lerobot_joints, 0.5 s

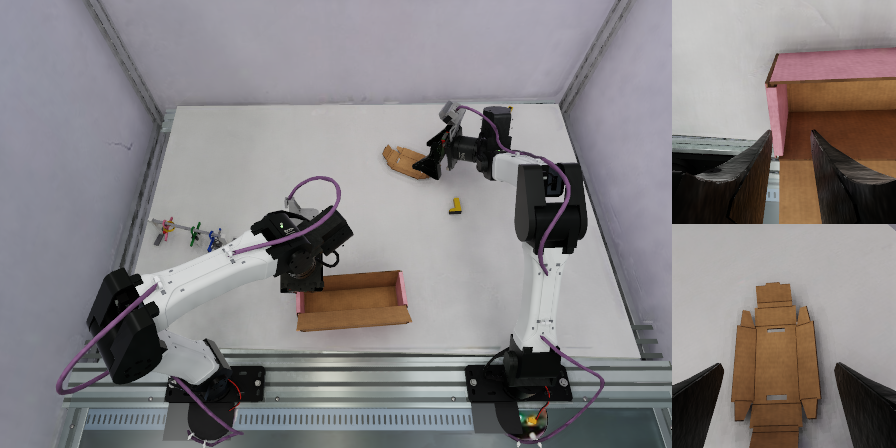R joints 1 132 87 13 -57 -23, 545 -164 58, 45 84 -29, 87 -49 -8, 85. L joints -53 82 64 -63 -17 -53, 170 120 113, 32 5 -95, 3 -100 -4, 29. Camera -167 21 946, 50 4 -87, 0 -100 -4
{"right_j1.pos": 0.8, "right_j2.pos": 131.9, "right_j3.pos": 87.3, "right_j4.pos": 12.7, "right_j5.pos": -57.3, "right_j6.pos": -22.8, "right_grip.pos": 99, "left_j1.pos": -53.0, "left_j2.pos": 81.7, "left_j3.pos": 63.9, "left_j4.pos": -63.2, "left_j5.pos": -17.1, "left_j6.pos": -52.7, "left_grip.pos": 34}

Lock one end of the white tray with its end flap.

{"right_j1.pos": 0.4, "right_j2.pos": 136.9, "right_j3.pos": 89.1, "right_j4.pos": 11.4, "right_j5.pos": -59.5, "right_j6.pos": -22.9, "right_grip.pos": 99, "left_j1.pos": -53.0, "left_j2.pos": 81.7, "left_j3.pos": 63.9, "left_j4.pos": -63.2, "left_j5.pos": -17.1, "left_j6.pos": -52.7, "left_grip.pos": 35}
